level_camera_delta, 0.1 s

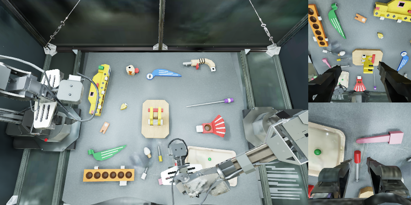R 92 787 -24, -5 98 21, -99 -1 -17, 26. L -241 513 152, 30 95 -1, 0 1 100, 59. Camera 828, 0 95 32, 100 0 0

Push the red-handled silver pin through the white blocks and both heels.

R505517507501501497501 L500500500500500500501
